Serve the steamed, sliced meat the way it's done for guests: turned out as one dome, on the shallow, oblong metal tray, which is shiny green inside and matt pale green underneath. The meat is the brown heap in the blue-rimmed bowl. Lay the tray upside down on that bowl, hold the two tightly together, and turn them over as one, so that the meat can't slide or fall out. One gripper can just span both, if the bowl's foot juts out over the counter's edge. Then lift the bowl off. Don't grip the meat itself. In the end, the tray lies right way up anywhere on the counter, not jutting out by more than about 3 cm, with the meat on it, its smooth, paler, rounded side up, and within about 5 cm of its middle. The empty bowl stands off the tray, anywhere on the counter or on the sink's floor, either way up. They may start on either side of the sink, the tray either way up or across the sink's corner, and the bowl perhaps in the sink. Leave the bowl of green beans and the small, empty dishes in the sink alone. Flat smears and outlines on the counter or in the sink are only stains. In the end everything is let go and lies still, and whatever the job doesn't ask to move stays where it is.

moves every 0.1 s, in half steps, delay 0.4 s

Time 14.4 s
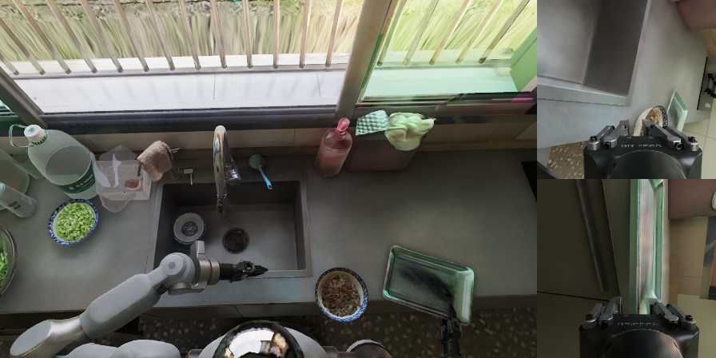C565 R650821279529535589511406533036e584734161 L490787303578561516557421521020e356733239

L479498506502496498500
L481500507502496498500
L483502507
L485502507502498500500
L487500507502498498500
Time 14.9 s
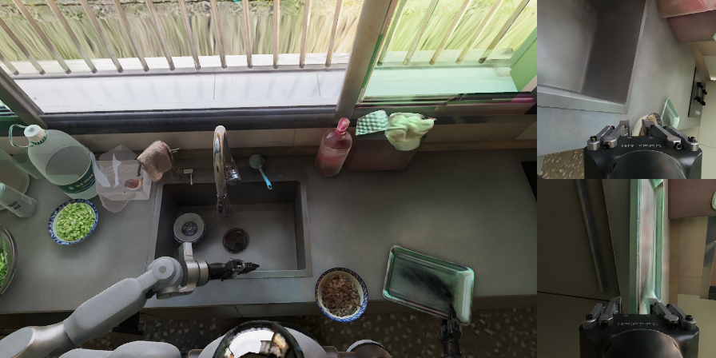C565 R650821279529535589511406533036e584734161 L484784305580556522553417520020e352722235

L486502505
L486502505502496500500
L490502505
L494504502
hold
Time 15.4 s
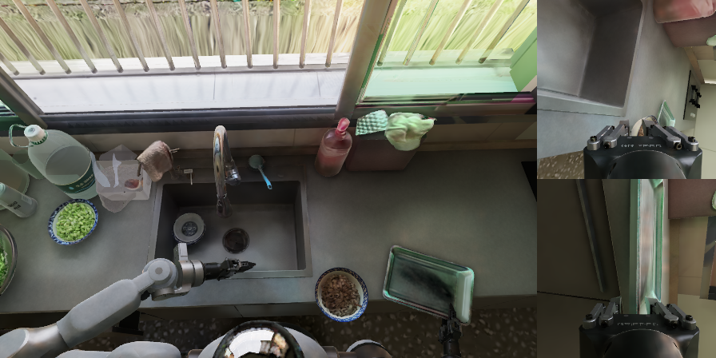C565 R650821279529535589511406533036e584734161 L482784306580555524551416520020e351718234

hold
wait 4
R500500500500500500464
R500500500500500500464
R500500500500500500476
R500500500500502500488
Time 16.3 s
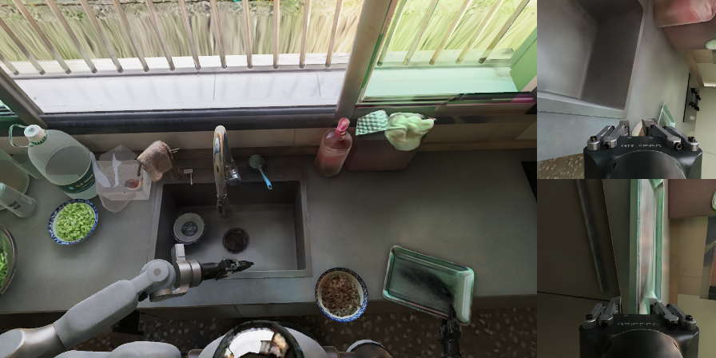C565 R650821279529535589511406533036e584734161 L480784307580554526551416520020e351716233

R500500500500502500488
R500500500500500500488
R492466501
R484432503
R451416508508494499490
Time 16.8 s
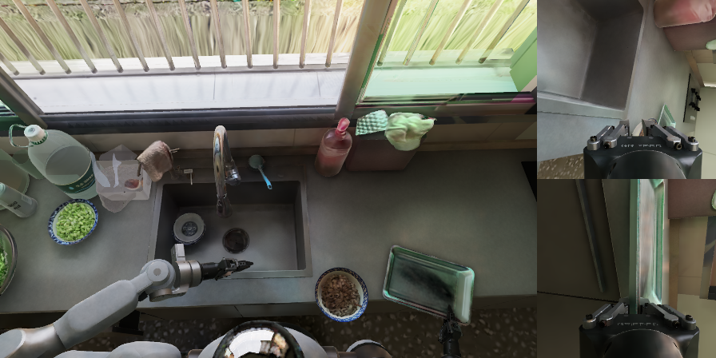C565 R650821279529535589511406533013e584733160 L480784307580555526551416520020e351716233

R419424514512490497490
R399434514514488499490
R398432516514488499490
R398432516514488499490
R398432516514490499490e479452482
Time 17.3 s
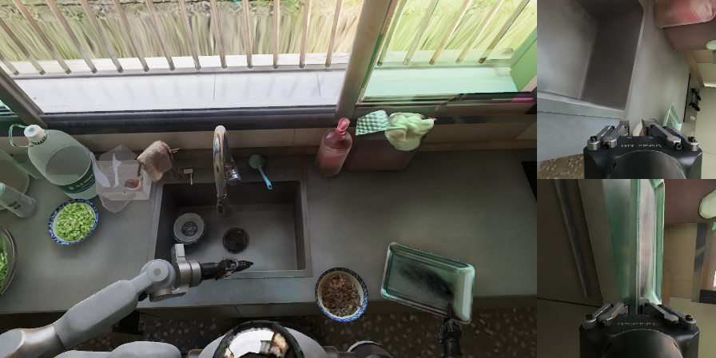C565 R638807281525531592508405530013e579725156 L480784307580555526551416520020e351716233

R399432514514490499490e489446485
R395434514512488499490
R397432514512488499490
R401430515514490499490
R401430515514490499490e500454496
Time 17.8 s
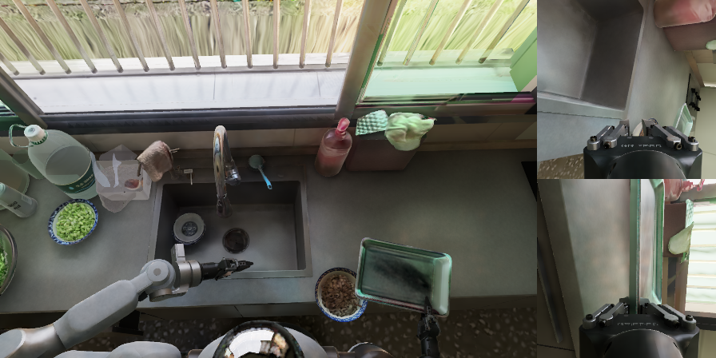C565 R615793284517521596504402521013e572717151 L480784307580555526551416520020e351716233

R401432515514490501490e512450499
R409444513512488501490
R425452512510492501490
R437458509510494501490
R455498507512492501490e531518508
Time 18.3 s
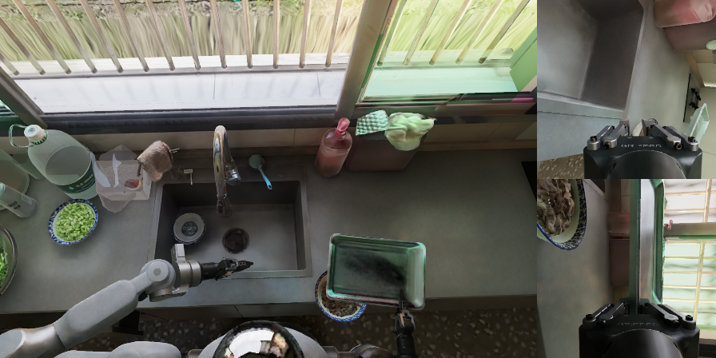C565 R590777287507511599501401511013e568708149 L480784307580555526551416520020e351716233

R476544504512492499490e553554518
R486552503506492498490
R496522502503498546490
R500498502501500590490
R498494502500500602490
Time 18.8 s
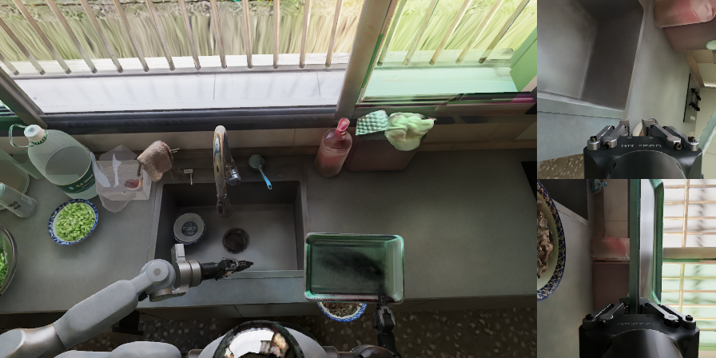C565 R576776289499502600500400502013e573706150 L480784307580555526551416520020e351716233

R496500500498498602490
R494498500498498602490
R494500500498498602490
R490500499498498604490
R490500499498496604490
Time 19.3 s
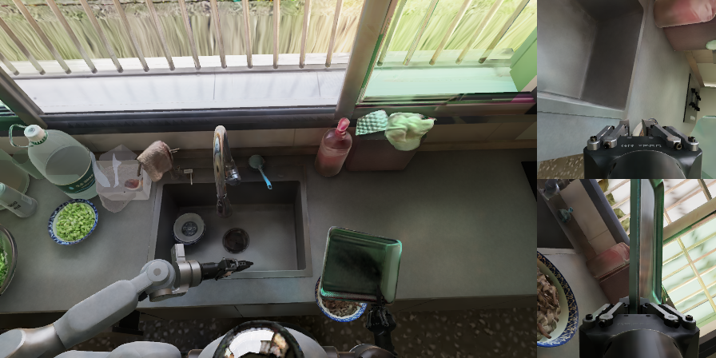C565 R577778289499500600573432501013e585709156 L480784307580555526551416520020e351716233

R488500499498494602490
R504480498505504625490e394530442
R504464500509506645490e469512484
R500458500512506659490e504502502
R502454502512506667490
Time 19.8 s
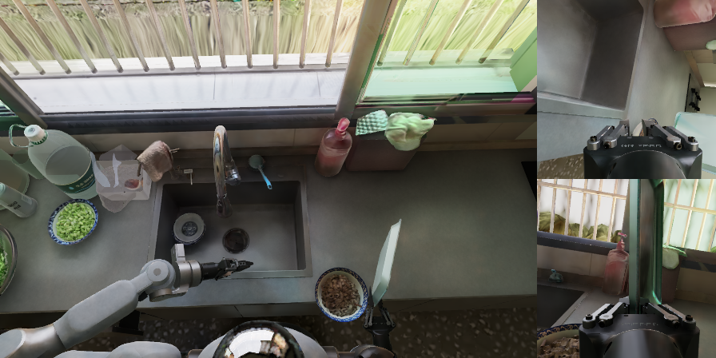C565 R575783289498506600600495502013e595707161 L480784307580555526551416520020e351716233

R506454502513508675490
R508456501511510679490e498504500
R514458501509512679490e490506495
R493468487517502626490e486522495
R466484473523492562490
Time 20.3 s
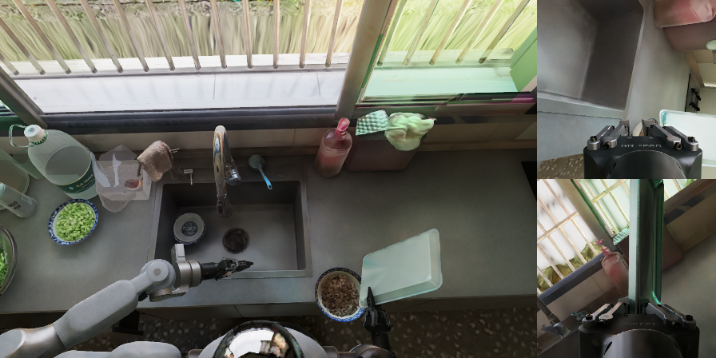C565 R574783289496507600571571498013e589710157 L480784307580555526551416520020e351716233

R452516466519488515490
R446524466516486505490
R444522466516486503490
R446522468516486503490
R446522468518486505490
